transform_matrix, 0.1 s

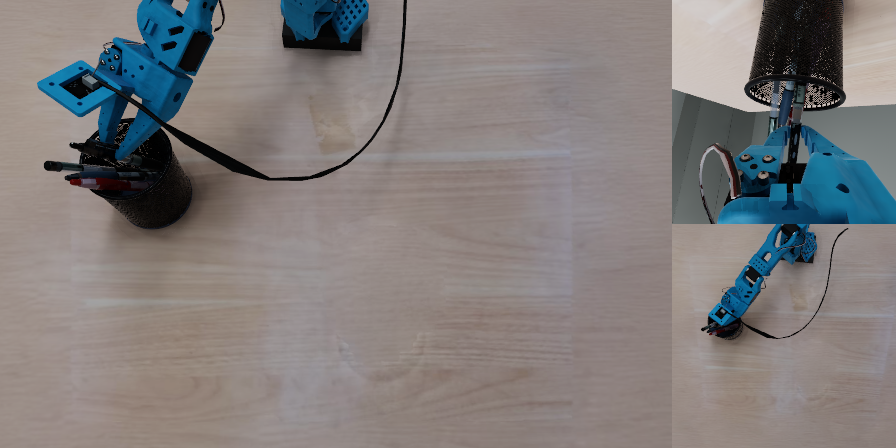R 238 -179 125, 68 -48 -55, 51 85 -11, 9. Camera 466 47 538, -36 -3 -93, -6 100 0
matrix: -0.522 0.509 0.684 0.238 0.206 0.854 -0.479 -0.179 -0.828 -0.109 -0.551 0.125; gripper: 0.009

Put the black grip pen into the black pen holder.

matrix: -0.523 0.509 0.684 0.238 0.206 0.854 -0.478 -0.177 -0.827 -0.109 -0.551 0.123; gripper: 0.000
